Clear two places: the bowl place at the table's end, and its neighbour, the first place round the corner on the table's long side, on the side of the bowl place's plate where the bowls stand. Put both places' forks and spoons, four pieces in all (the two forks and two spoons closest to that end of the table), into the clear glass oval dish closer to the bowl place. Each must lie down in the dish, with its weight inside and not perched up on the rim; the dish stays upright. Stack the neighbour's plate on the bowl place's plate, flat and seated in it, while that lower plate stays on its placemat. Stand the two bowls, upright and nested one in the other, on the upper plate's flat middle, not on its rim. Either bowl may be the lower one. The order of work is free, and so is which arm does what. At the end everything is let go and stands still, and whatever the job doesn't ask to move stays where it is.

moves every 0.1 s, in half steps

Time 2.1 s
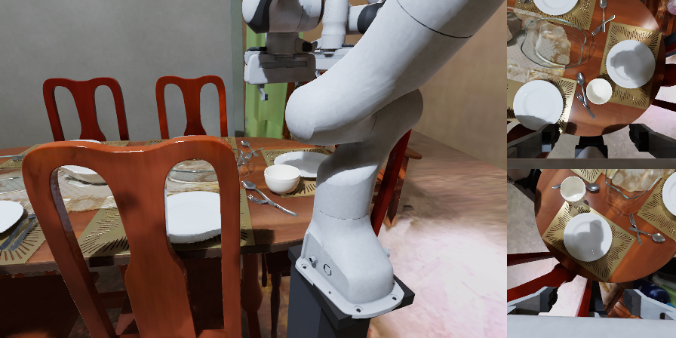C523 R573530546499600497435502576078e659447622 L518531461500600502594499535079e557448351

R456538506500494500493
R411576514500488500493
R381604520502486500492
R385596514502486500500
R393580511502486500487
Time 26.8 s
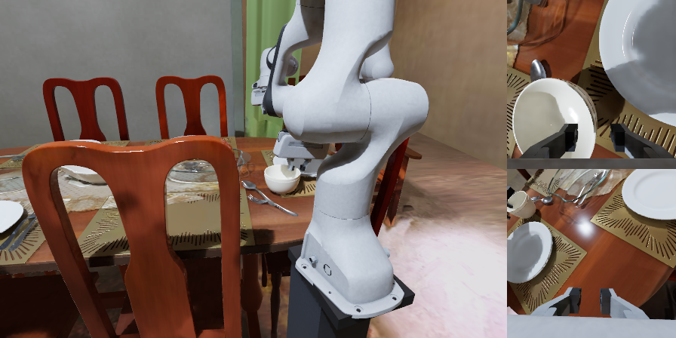C523 R515572594495594466432522570022e605447602 L535595477481598490587521545037e541449418

L492532498502500500494
L492534496500500500494
L496522498500500500469
L498506502500500500474
L500494504502500500485
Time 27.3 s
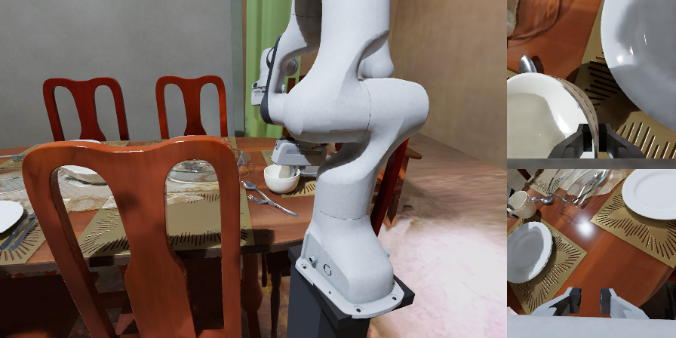C523 R515572594495594466432522570022e605447602 L534600476482598490587521545005e539452424

hold
hold
hold
hold
hold
hold
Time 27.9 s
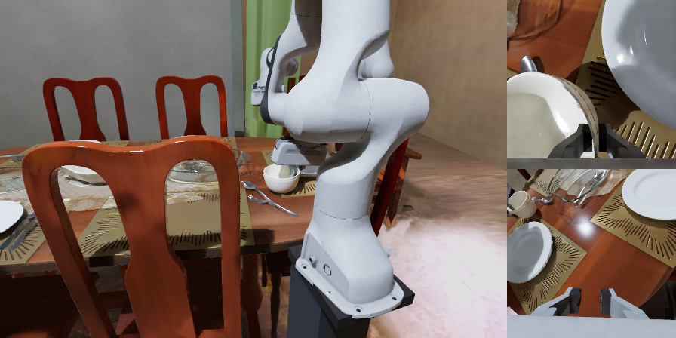C523 R515572594495594466432522570022e605447602 L534600476482598491587521546005e540451423

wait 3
L511454515
L520410531
L541410566
L554450589
L565504609
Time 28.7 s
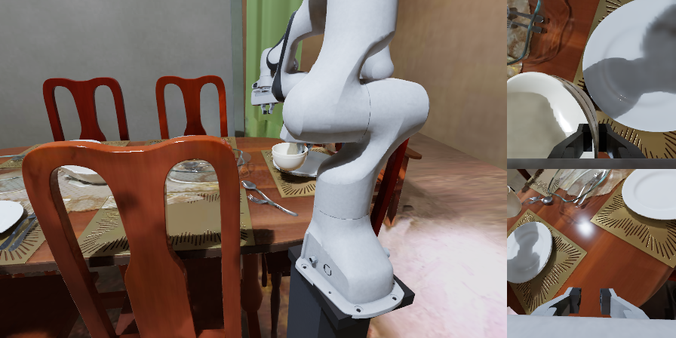C523 R515572594495594466432522570022e605447602 L543585491482598491587520545005e544448417

L565514611
L561510609
L561512609
L557524603
L553534597
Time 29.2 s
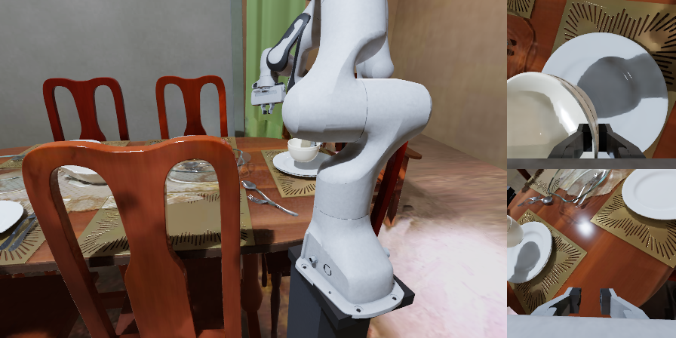C523 R515572594495594466432522570022e605447602 L559589517482598491587520545005e547460435

L533540560
L515540529
L498530504
L496522506
L500510504500500502524
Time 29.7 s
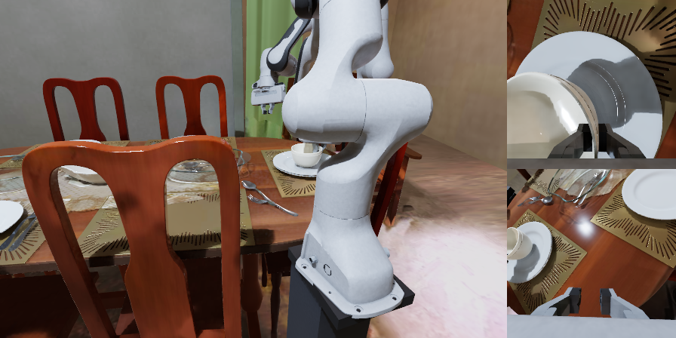C523 R515572594495594466432522570022e605447602 L562597523482598490587520545006e548467443

L500504504500500502524
L498500504500500502521
L498504500
L498506500
L500506500
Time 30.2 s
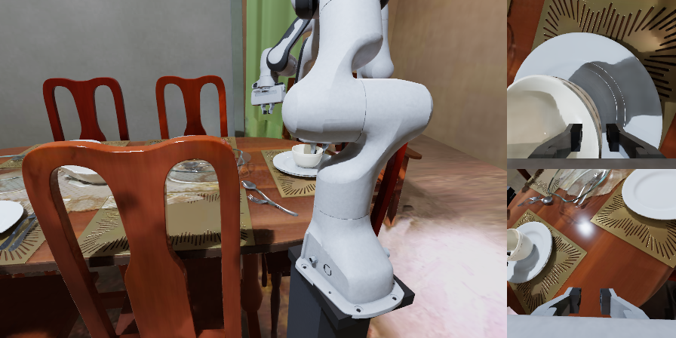C523 R515572594495594466432522570022e605447602 L562597523481598490587521545027e549467443

L500504500
hold
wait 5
L508454504
L518406509
L504368492500498496500
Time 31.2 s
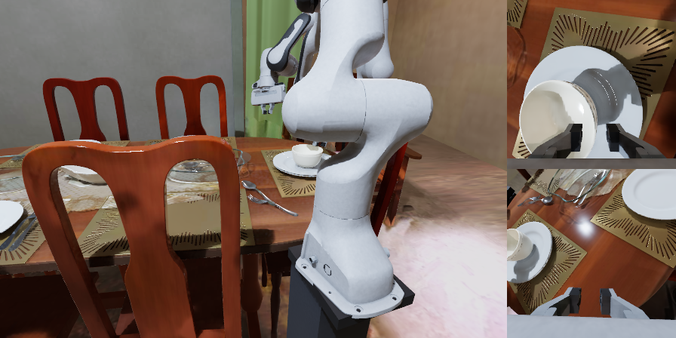C523 R515572594495594466432522570022e605447602 L564585525481598491587521546027e548463438

L486370469500496494500
L437442433502496492500
L410496409502496492500
L401540397504496490500
L403540403507496488500
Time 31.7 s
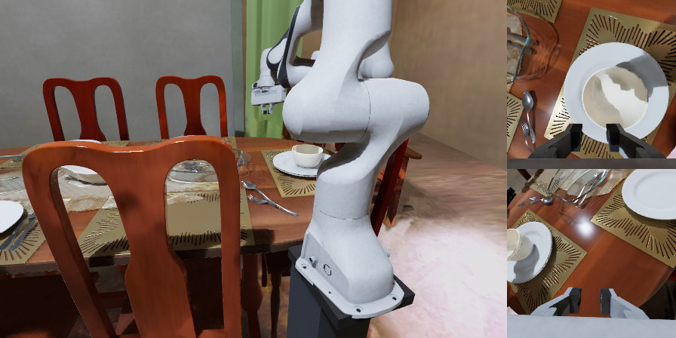C523 R515572594495594466432522570022e605447602 L546577507487599493586514550027e543450421

L407536407506496490500
L407538407504496490500
L405540407504496492500
L405538407506496492500
L405538407506496492500
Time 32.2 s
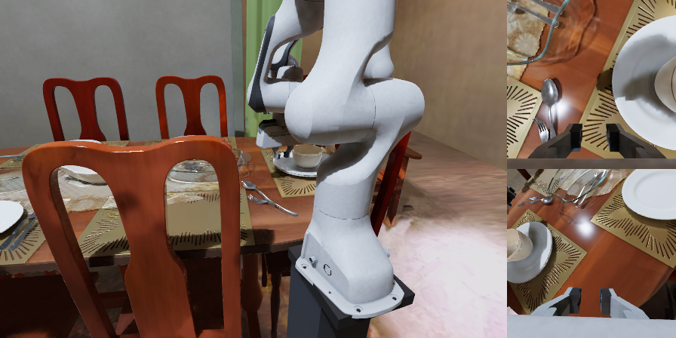C523 R515572594495594466432522570022e605447602 L521587483495600497584506554027e536448414

L405540407506496490500
L414548418504496492500
L423558428504496494500
L458562460
L483558485
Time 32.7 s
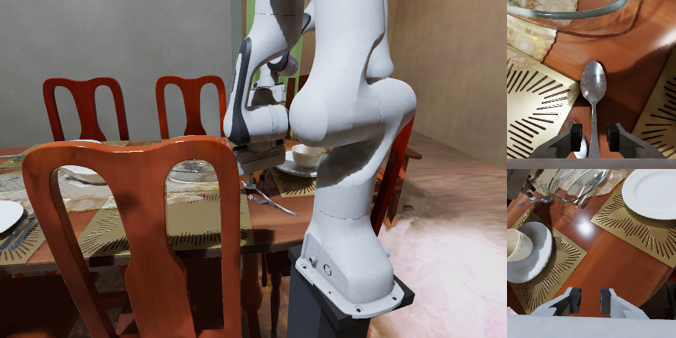C523 R515572594495594466432522570022e605447602 L503600466500600500582500557027e525451418

L502530502
L500508502
L494494498
L498496496
hold
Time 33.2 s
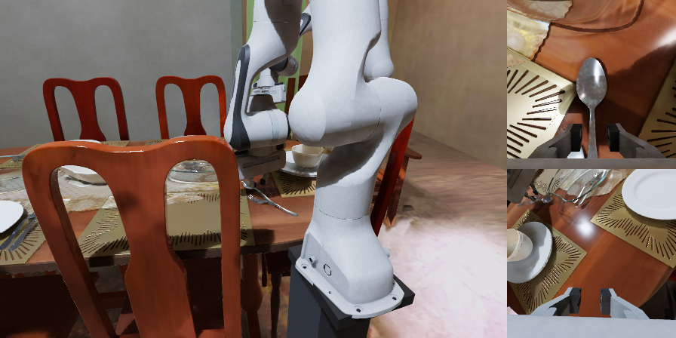C523 R515572594495594466432522570022e605447602 L503603466500600500582500557027e524454422

hold
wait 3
L498512498
L496526498
L496532500502500498496
L498528504
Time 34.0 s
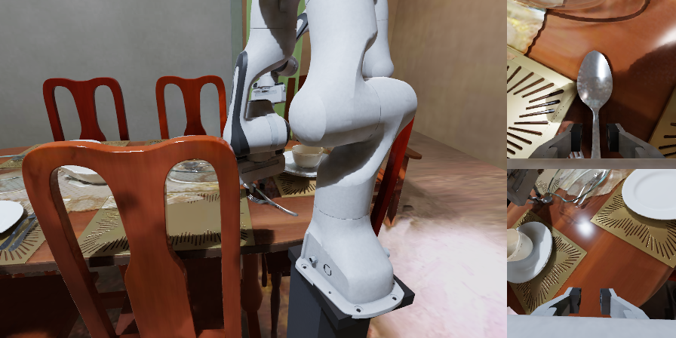C523 R515572594495594466432522570022e605447602 L503607465500600500582500557023e522456425

L500516504
L502512504
L502508504500500500480
L500504502500500500480
L498500502500500502489
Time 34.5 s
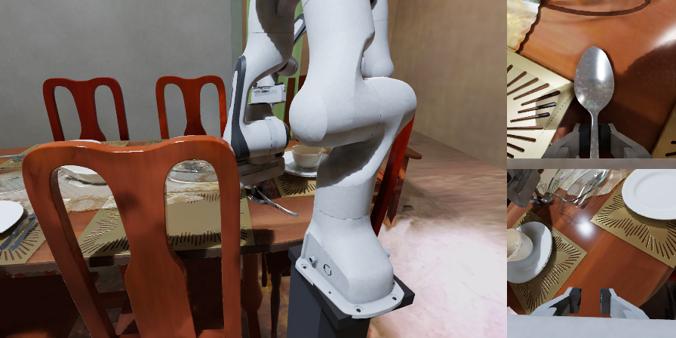C523 R515572594495594466432522570022e605447602 L503609465501600500583500556012e520458426

L500500502500500500489
L502500502500500500489
L500500502
hold
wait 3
L502492508
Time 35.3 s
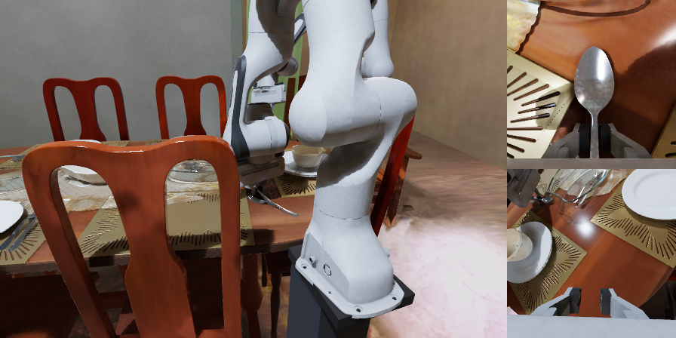C523 R515572594495594466432522570022e605447602 L503609466500600500583500556012e521457425

L503484514
L503452512
L502426504500498500490
L500400496
L502394494500496500490
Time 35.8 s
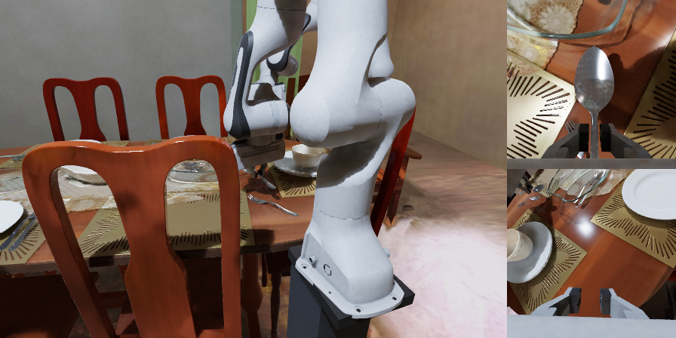C523 R515572594495594466432522570022e605447602 L503593468500600500582500558012e528448413

L492386504500488500490
L479380511500482500490
L440406529498462498490
L412440546498444498490
L389490563498436500490
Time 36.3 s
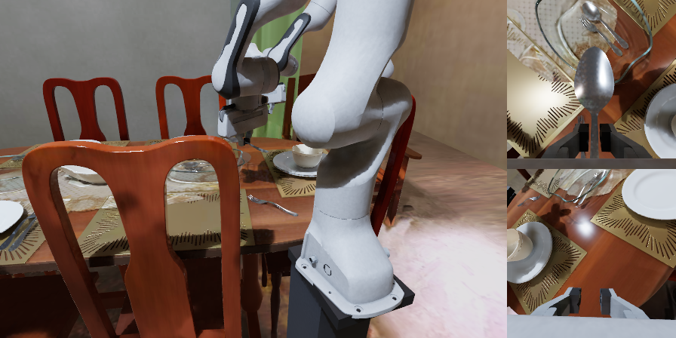C523 R515572594495594466432522570022e605447602 L489569475500600501557499582012e535443399

L389512565498434500490
L393522565498434500490
L389522563498434500490
L397542559498440500490
L407564555498444500490
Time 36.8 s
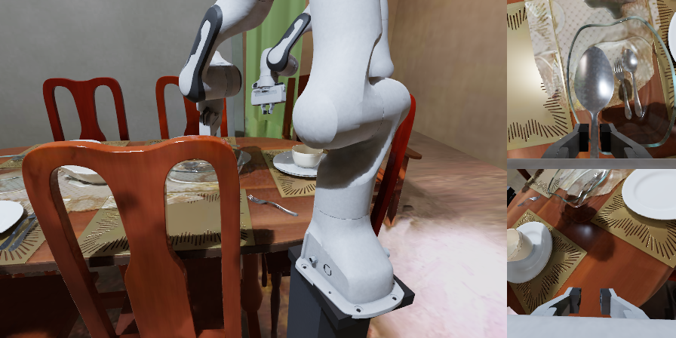C523 R515572594495594466432522570022e605447602 L462577490501600500500500600012e519453417

L438584539500462500490
L461586526500478502490
L486584509500490502490
L490584505
L494568502
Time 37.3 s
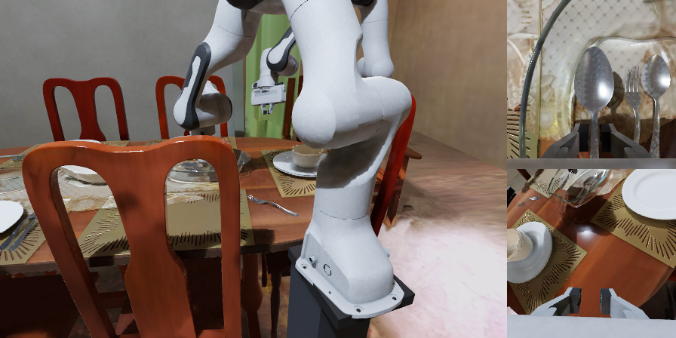C523 R515572594495594466432522570022e605447602 L455599495500600499485501599012e509467430

L496550502
L496518500502500500514
L496504500502500500513
L498498500502500500513
hold
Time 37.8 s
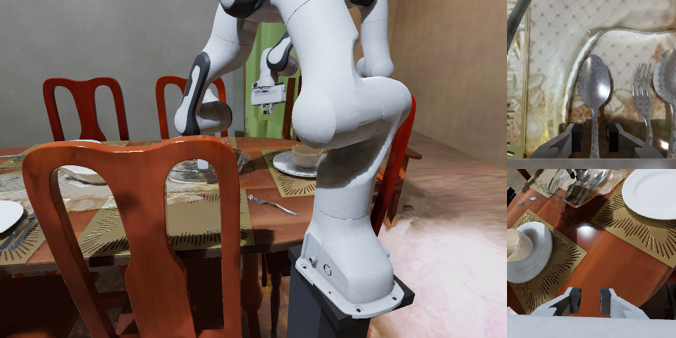C523 R515572594495594466432522570022e605447602 L454603495500600500485500599025e507470433

hold
hold
hold
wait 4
L504452494498504498500
L510404491498508496500
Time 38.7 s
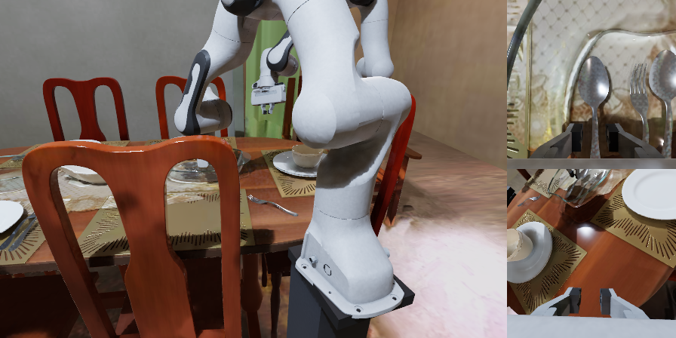C523 R515572594495594466432522570022e605447602 L455598495500600500487500599025e509468430

L542388464496518492500
L569418439497528490500
L592482420497532488500
L594506419499534488500
L596520419499534486500
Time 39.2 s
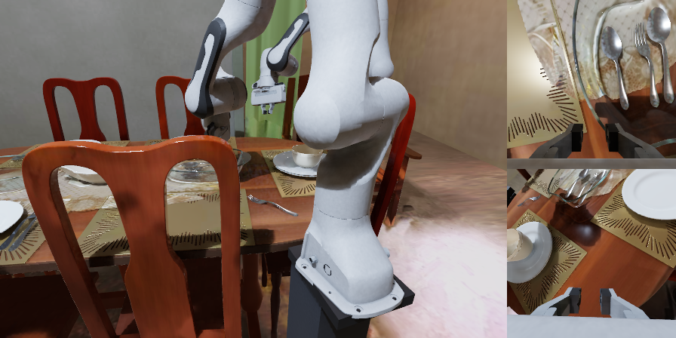C523 R515572594495594466432522570022e605447602 L475586478510599495515503599025e519452415

L596522421499534488500
L594520421497534488500
L594520421499534488500
L594522421499534488500
L594526421499532488500
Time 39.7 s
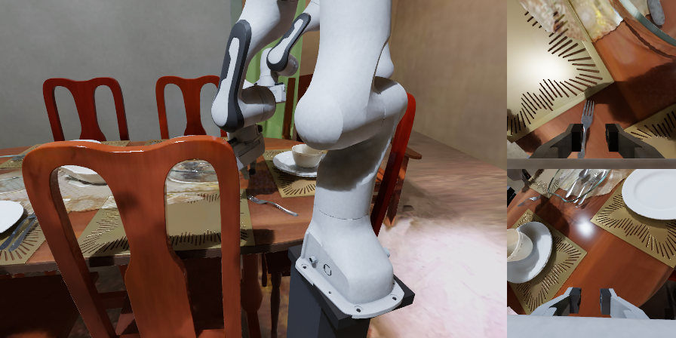C523 R515572594495594466432522570022e605447602 L497591459519598489543502590025e526447408

L583534432499528490500
L571540441499524490500
L544546466500512496500
L523548485500504498500
L504530502
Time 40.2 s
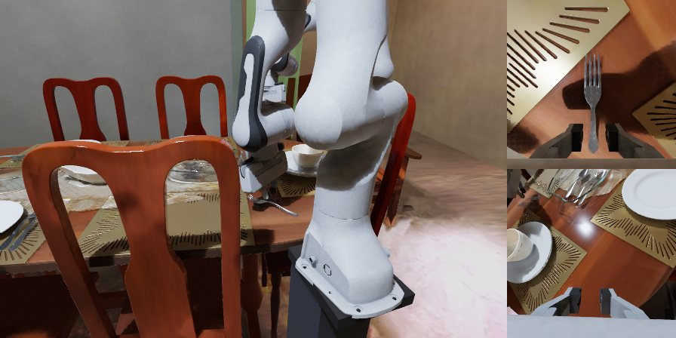C523 R515572594495594466432522570022e605447602 L513602446523596484558500581025e525449412

L502510502
L498496504
hold
hold
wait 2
L500512500
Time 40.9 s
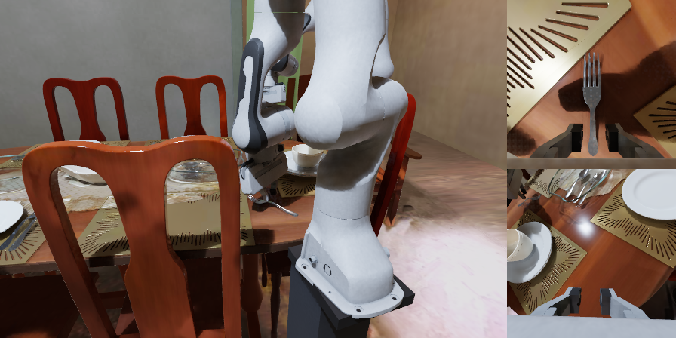C523 R515572594495594466432522570022e605447602 L513603446523596484558500581025e524450414

L500526496
L500532496
L500526496
L502514498
L502510498
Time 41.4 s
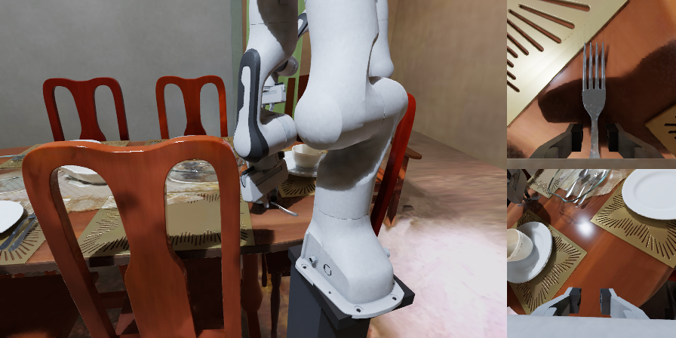C523 R515572594495594466432522570022e605447602 L513608445523596484558500581025e520453418

L500508500500500502475
L500504500500500502475
L498500502500500500489
L498500500500500500490
L500500500500500500490
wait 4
L485454511500496502490
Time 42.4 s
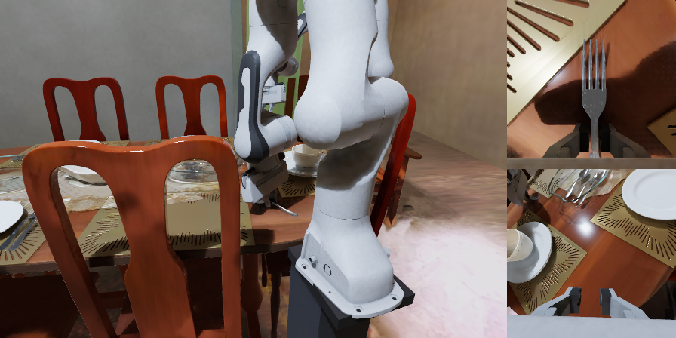C523 R515572594495594466432522570022e605447602 L513608446523596484558500582011e520453417

L471406523500492502490
L448380543500486502490
L435396555500480502490
L418444576500474504490
L410466586500470504490
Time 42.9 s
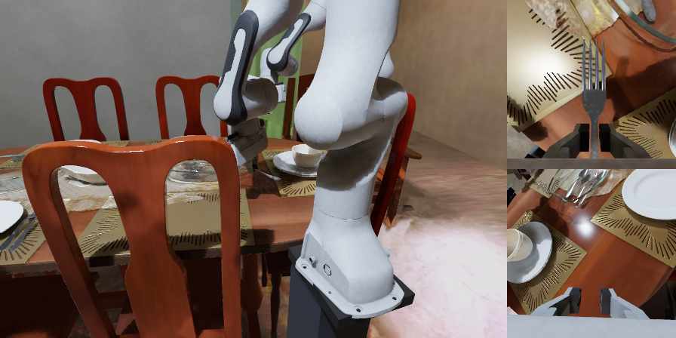C523 R515572594495594466432522570022e605447602 L497585460521597490542501591011e529445405

L407484593500466506490
L405490595500464506490
L405492595500466506490
L405492595500466504490
L405494595500464504490
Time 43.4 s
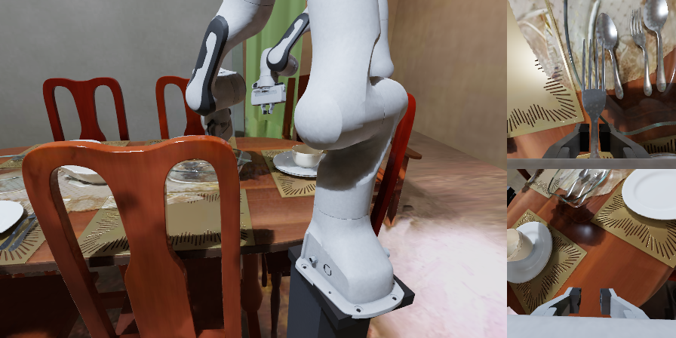C523 R515572594495594466432522570022e605447602 L473583484518598497510501600011e517454417

L405496595502464506490
L414522588502468506490
L422546580500472504490
L449576554500482502490
L470582533500490502490
